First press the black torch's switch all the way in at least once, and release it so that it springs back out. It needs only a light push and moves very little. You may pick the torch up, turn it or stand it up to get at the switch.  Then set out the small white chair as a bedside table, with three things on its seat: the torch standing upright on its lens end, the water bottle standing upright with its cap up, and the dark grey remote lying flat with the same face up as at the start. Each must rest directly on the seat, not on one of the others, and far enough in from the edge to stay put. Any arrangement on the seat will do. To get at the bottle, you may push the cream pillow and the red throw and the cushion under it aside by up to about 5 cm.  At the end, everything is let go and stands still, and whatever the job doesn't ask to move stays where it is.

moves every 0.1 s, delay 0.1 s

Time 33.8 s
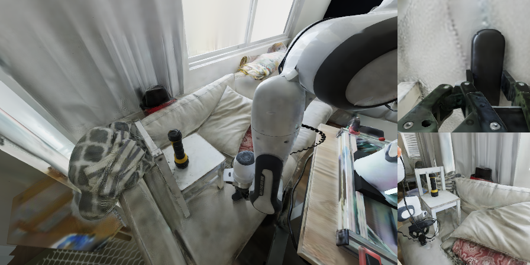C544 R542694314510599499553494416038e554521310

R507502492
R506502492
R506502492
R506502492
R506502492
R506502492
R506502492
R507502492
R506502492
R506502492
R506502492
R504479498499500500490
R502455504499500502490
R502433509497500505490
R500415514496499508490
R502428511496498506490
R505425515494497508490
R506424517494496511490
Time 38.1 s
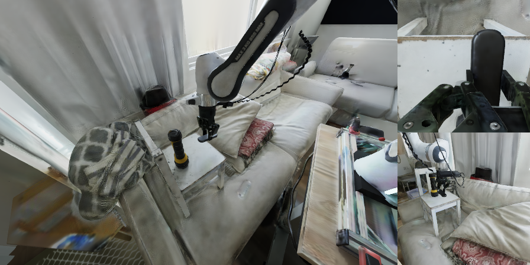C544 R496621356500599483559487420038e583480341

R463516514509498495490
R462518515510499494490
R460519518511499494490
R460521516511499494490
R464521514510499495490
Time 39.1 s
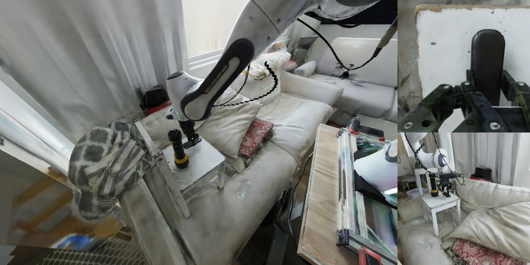C544 R478634359508600497559493420038e567499335

R494507508504500498490
R495506507504499498490
R495506506504499499490
R496506506504499499490
R496506506504499499490
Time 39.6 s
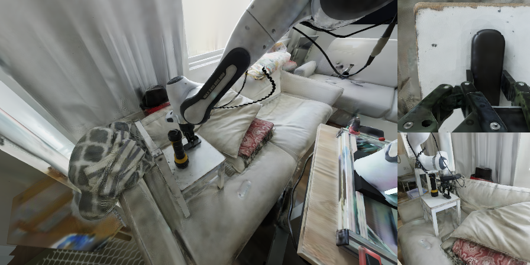C544 R478638360508600497559492419038e566503335

R495503507504499499490
R494500507504499499490
R494498507504499499490
R495498506504499499490
R496498506504499499490
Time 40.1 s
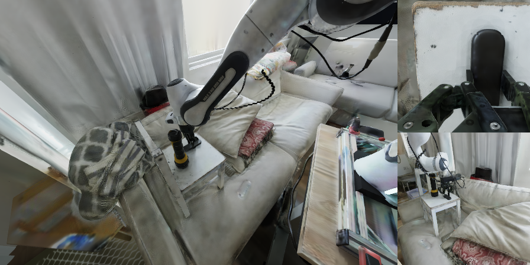C544 R478639360508600497558492419038e565504335

R496498506504499499490
R497498505503499499490
R498498503
R499499502
hold
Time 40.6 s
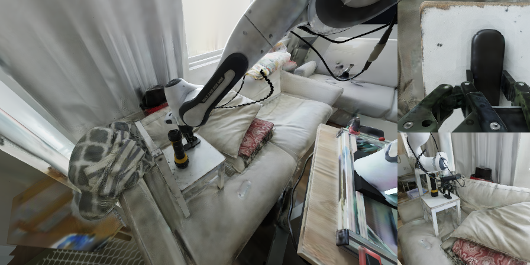C544 R476638361509600500559495420038e565505334

hold
hold
hold
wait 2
R501499500500500500536
R501498500500500500536
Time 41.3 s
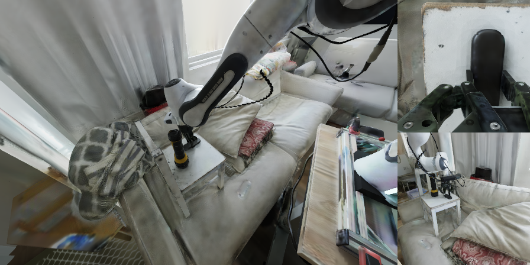C544 R477639361509600500559495420038e565504334

R508478499502504502536
R514457498503509504529
R527449497506515507520
R541447495509519509511
R554457492511521510500
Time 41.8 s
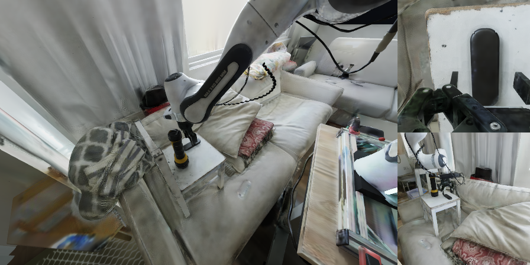C544 R477630363504600504549502413074e567496332

R563467489511522510500
R566476486512523509500
R566480485512524509500
R566483485511525508500
R565484485510525508500
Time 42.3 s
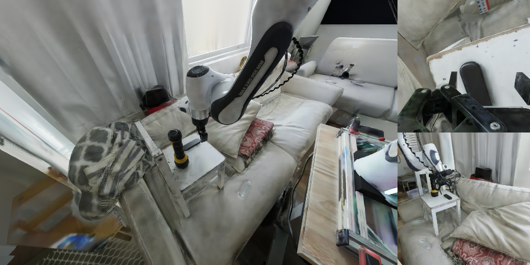C544 R494624362497598521521521405073e572478322

R564488487507526507500
R564491489505526507500
R550493490503520506500
R549497492500519506500
R550501493498521506500
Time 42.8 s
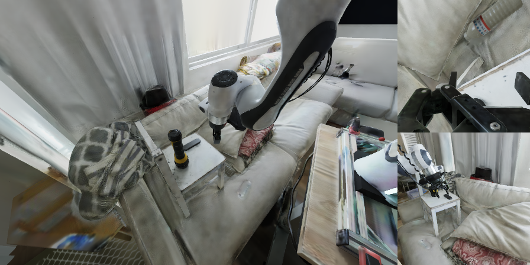C544 R512623361498595531492531405073e572472310

R543501494497517505500
R546505495495519506500
R547508495493520508500
R540506494493518507500
R543511496491518509500
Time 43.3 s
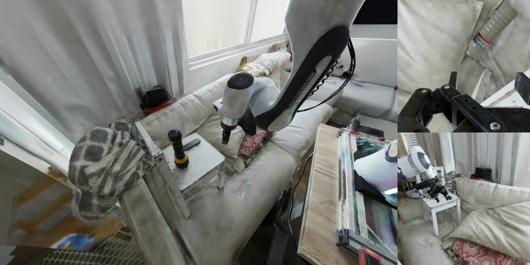C544 R525627362500596529470527409073e573471311

R544514498489520510500
R536512497490516509500
R537517498489517510500
R536521498488519512500
R528518495490516510500
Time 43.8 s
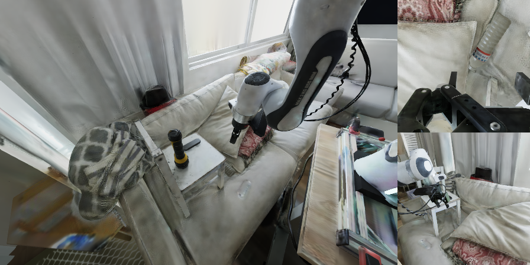C544 R538632365496598519450515415073e575472321

R529524495489517510500
R528529495489518510500
R521524493490515509500
R517532492490515508500
R512537490489515507500
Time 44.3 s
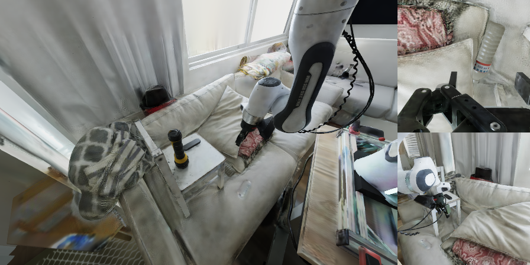C544 R547642365490599509435500424073e579479336

R506539489489514507500
R496543488489512504500
R488545487489509502500
R481546485489506499500
R483536487491505499500
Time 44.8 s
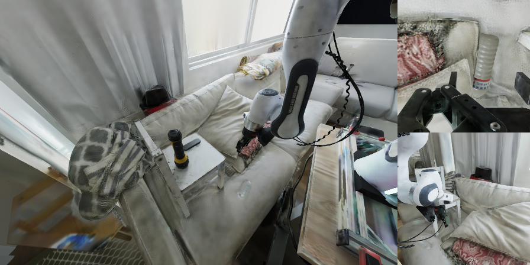C544 R548657361489599497427490433073e582491348

R480536489492504498500
R479537489492503497500
R476540489492502496500
R479534491493502497500
R478536493494502498500
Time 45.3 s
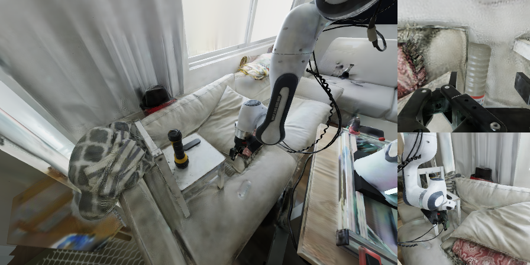C544 R540669357494599489425488435073e581503353

R478538494494502499500
R475542495494501499500e502548510
R479535496495501499500
R477537499496501500500
R476538502496501500500
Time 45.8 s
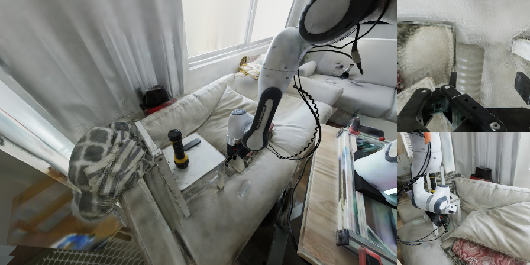C544 R533682355498599484424488436073e580517355

R475537502497501501500
R476535502497500501500
R483525501
R492516502
R499508504
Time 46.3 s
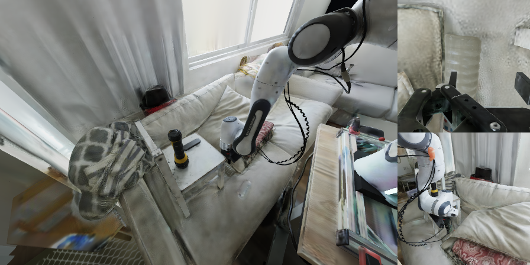C544 R527693356498598483423488437073e579528354

R505502506
R509499508
R509498506
R509498505
R509498504
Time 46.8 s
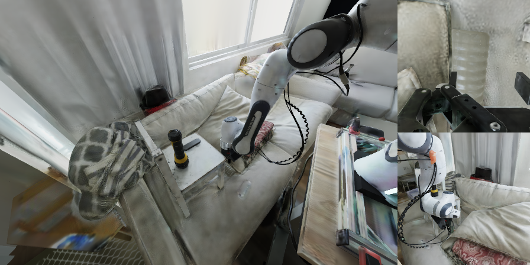C544 R528694359498598483423488438073e580530355

R510498503
R511498504
R513498505
R514498505
R513498504
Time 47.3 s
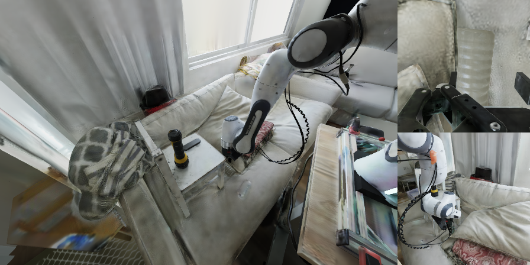C544 R529694361498598483423487438073e581530356

R511498503
R510498502
R509497502
R509497502
R509497501
R508497501
R508497501
R504500491499502501500
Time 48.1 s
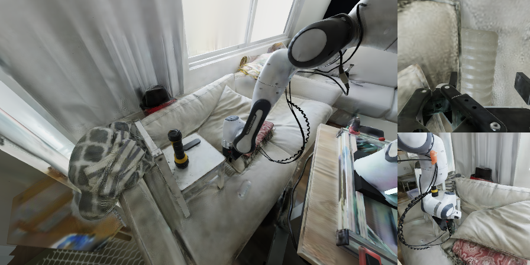C544 R530694361498598482423487437073e582530357

R498502481499505501500
R492503477499505501500
R486505474499505501500
R487508480500504501500
R488510487500504502500
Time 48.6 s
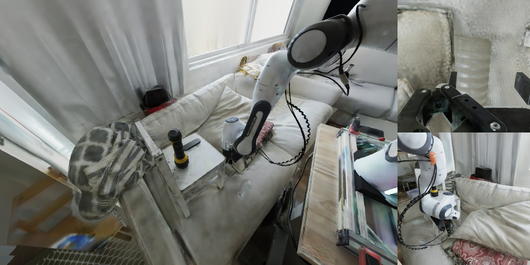C544 R529695356498598481422487439073e581531356

R491512493500503502500
R493514497500503502500
R489511495501503502500
R485508492501503502500
R481504490501503502500
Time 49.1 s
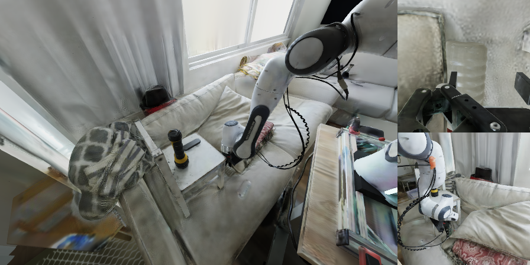C544 R529698354498598481422487439073e580534354

R478502488500503502500
R481496489500503501500
R486492491500503501500
R493492495
R498492498
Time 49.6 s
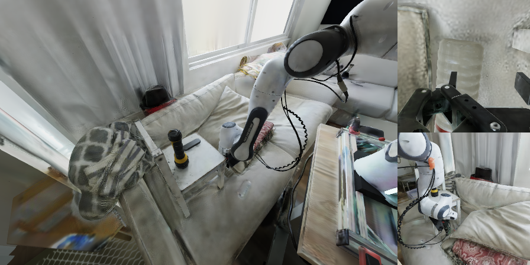C544 R525698353497598481422486439073e578535353

R502492501
R504491502
R506490504
R506490503
R504490501
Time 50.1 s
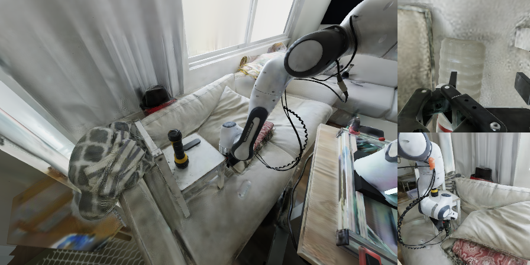C544 R526698354497598482421486440073e579535353

R503490498
R501490496
R501490496
R501490496
R501490497
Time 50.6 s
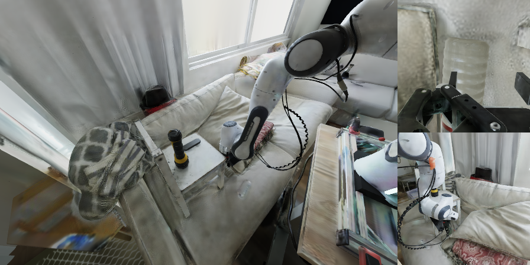C544 R526698354497598481421486440073e579534354

R501492498
R501495499
hold
hold
R500503500
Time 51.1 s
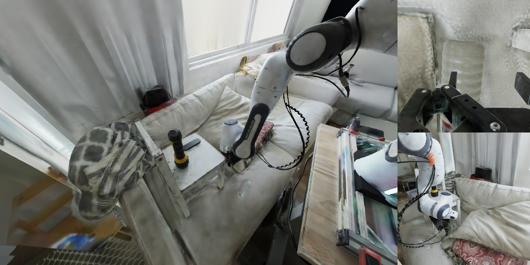C544 R527695354496598481420486441073e579532354

R499503500
R498503500
R498503500
R498503500
R498503500
R498503500
R498503500
R498503500
R498503501
R498503501
R499503501
R500502501
hold
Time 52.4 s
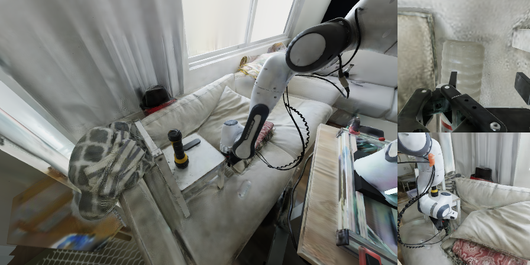C544 R526696354496598481420486441073e579532354

hold
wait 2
R504502505500503501500
R508504510499506501500
R508511510499506501500
R507516507499505501500
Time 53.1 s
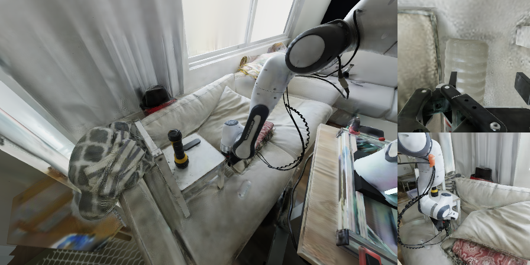C544 R528697356496598482419486444073e579534354

R503519503499503502500
R499520500
R497518499
R496513500
R495510500
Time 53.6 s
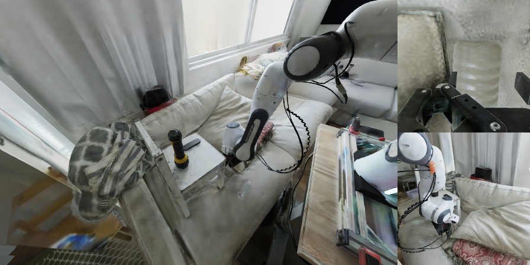C544 R529703356495598482417485445073e581539354

R495509500
R494509500
R494510499
R495510499
R495509499
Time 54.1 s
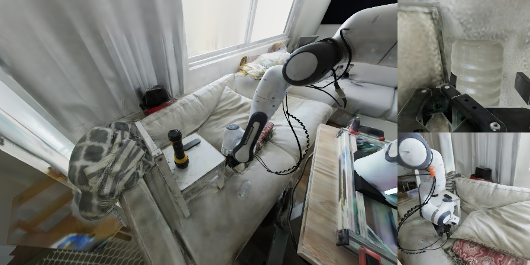C544 R528705356494598482417485446073e581542353

R496508499
R497507499
R497507499
R497506499
R498506499
R498506499
R498506499
R498506498499500500460
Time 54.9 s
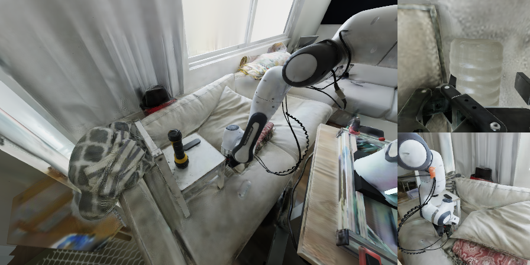C544 R528705356494598482417485446073e581542353

R498506498499500500460
R498506498499500500460
R499507497498500500460
R499506496498500500460
R499506496498500500460
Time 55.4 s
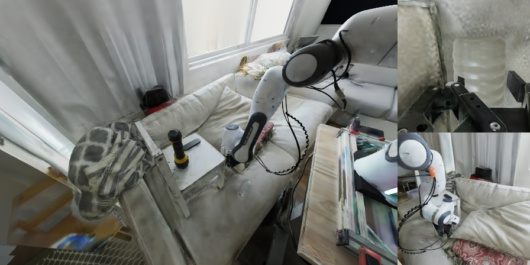C544 R527705357493598482417485446056e581542353

R499506496498500500460
R499506496
R499506496
R499506496
R499506496
R499506496
R499506496
R499506496
R499506496
R499506496
R499506496
R499506496
R499506496
R502493496499499500490
R505481495500497500490
R509467492500496499490
R514453489500494499490
R524435488500493497490
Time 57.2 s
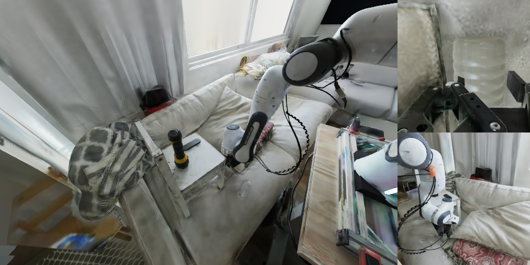C544 R528703355493598483419484444056e580538353

R533421488501492495490
R531432490501493495490
R537427490502494494490
R541423489504495493490
R535438490503496494490
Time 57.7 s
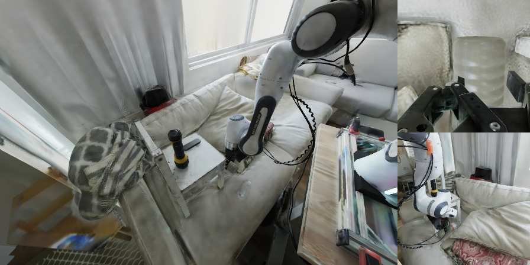C544 R534684354497599484423488437056e579518353

R528428491506499494490
R521420492508501494490
R510411494512504493490
R507427493510504494490
R501423493512505493490
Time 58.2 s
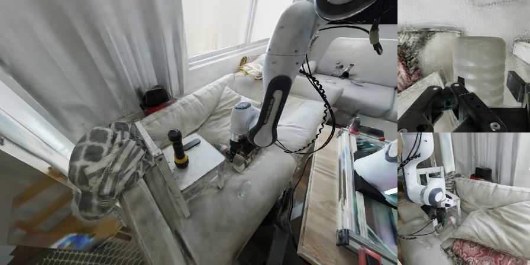C544 R537662355502600495423498436056e575496343

R495424494513508492490
R490420498515510491490
R481418498518512493490
R477419496520513494490
R477428492523513497490e504457417
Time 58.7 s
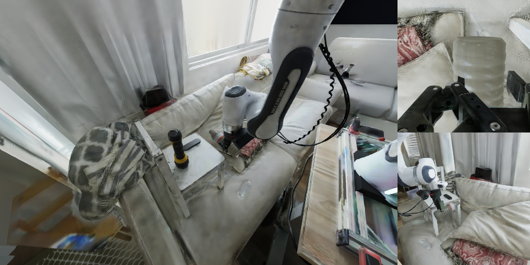C544 R526638356508599514419514443056e572478320

R479438490524513499490e503469419
R482453488525512501490
R485465488526511503490
R487476490526510504490
R488484493527510505490
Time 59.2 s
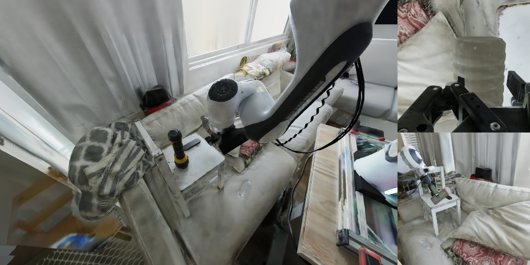C544 R512620350506590542412525459056e571472291

R488492496528509506490
R486495499529508507490
R485496501530506508490
R484496502530505509490
R485495504530503511490
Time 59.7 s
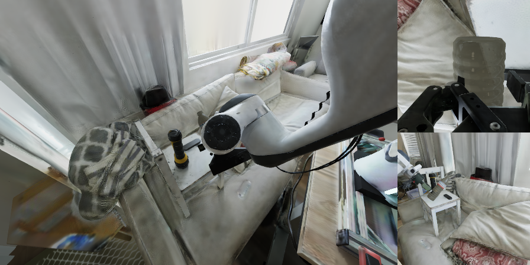C544 R505616343501575567407525473056e571481265

R487495506530502512490
R490494508530501513490
R491493509530501514490
R493494510530500515490
R493494510529500516490
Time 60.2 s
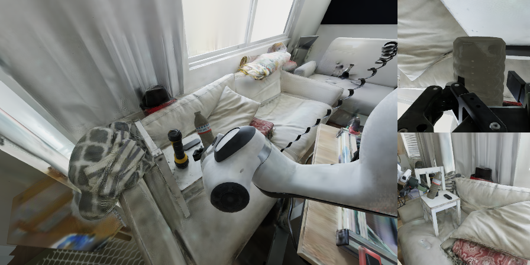C544 R499615339490551586403516480056e575499244

R494496511528500515490
R495499511526500515490
R497507512523500513490
R499513513519501511490
R502512515514502507490
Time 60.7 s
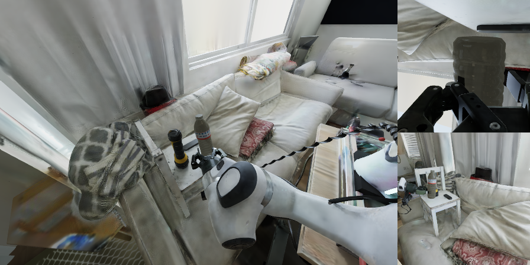C544 R495617336481525595402504479056e580518233

R505514515510503504490
R508513516507504502490e490516510
R510511515505504502490e488507511
R511511515503505501490
R510509516503504501490
